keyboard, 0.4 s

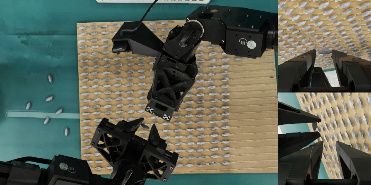R 22 585 2, -27 76 -59, 32 65 69, 12. L -9 600 -41, 21 88 42, -90 1 44, 17. Camera 686, -3 100 5, 100 3 0

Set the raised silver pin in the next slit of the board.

R> a10 f2 s10 k1 e1 j1 L> a2 f2 w3 x4
